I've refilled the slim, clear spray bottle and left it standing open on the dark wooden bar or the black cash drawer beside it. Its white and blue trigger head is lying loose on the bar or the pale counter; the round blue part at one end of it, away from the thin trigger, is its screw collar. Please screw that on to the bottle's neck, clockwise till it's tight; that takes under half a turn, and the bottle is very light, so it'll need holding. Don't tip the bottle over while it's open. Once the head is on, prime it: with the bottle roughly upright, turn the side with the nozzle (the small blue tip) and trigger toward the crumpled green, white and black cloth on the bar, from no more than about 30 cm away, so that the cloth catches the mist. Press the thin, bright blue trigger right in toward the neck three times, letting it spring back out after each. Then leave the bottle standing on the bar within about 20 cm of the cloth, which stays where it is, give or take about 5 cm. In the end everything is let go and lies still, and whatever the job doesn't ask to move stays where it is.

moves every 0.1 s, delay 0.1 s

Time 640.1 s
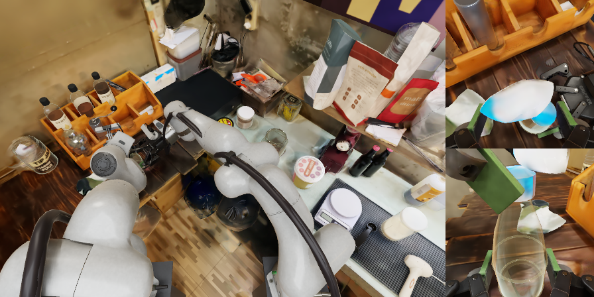C556 R404735388425523438436501577063e523669345 L400716392474574562593501537086e447616262

R500502500 L507498501500500500460
R500502500 L506498500499500500460
R499502499 L507498500499500500469
R499502499 L502499500500500500478
R500502499 L499501499500499500486
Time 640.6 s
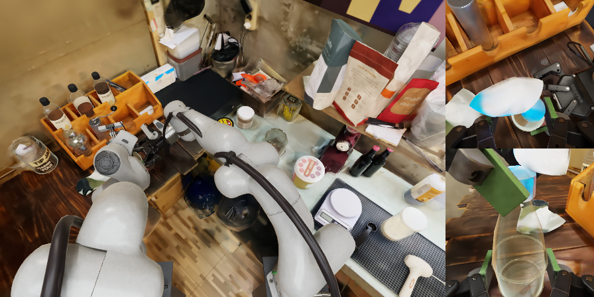C556 R404734388425524438436501577063e523669345 L403714393475574562593501537057e451618260

R500502499 L499501500500500500486
R500502499 L499501500500500500486
R500502499 L497502500500500500529
R500502499 L494503500500500500529
R500502499 L492504500500500500529
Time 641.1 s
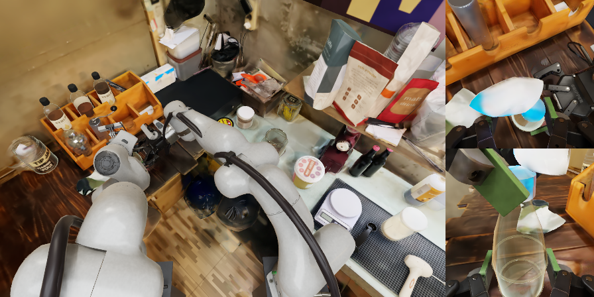C556 R404735388425524438436501577063e523669345 L402715392475574562593501537061e451618261

R500502500 L495503501500500500520e496497507
R500502500 L499502501500500499511e500499504
R500502500
R500502500 L503499500500500500460
R500502500 L506498500500500500460
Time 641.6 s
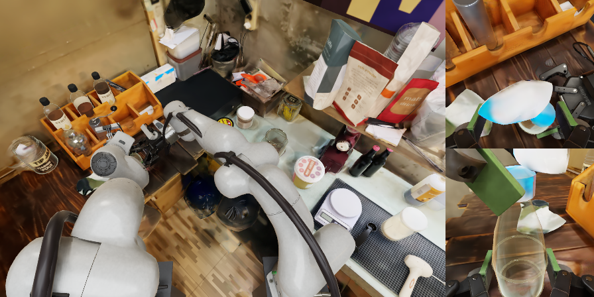C556 R404735388425524438436501577063e523669345 L400716392475574562593501537085e449617263

R500502500 L507497500500500500460
R500502499 L508498500499500500468
R500502499 L503499500499500500477
R500502499 L499501499499500500486
R500502499 L499501499500500500486
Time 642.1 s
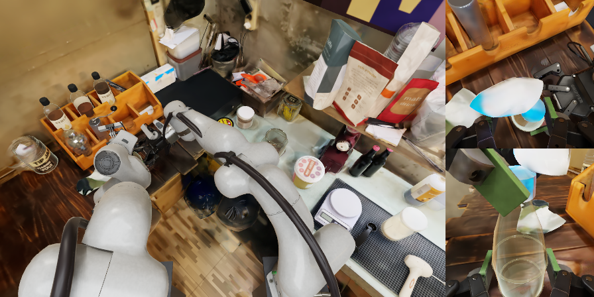C556 R404734388425524438436501577063e523669345 L403714392475574562593501537057e453619261

R500502499 L499501499500500500486e503501501
R500502499 L497502500500500500529
R500502500 L494503500500500501529
R500502500 L492504500500500501529
R500502500 L495503501500500499520
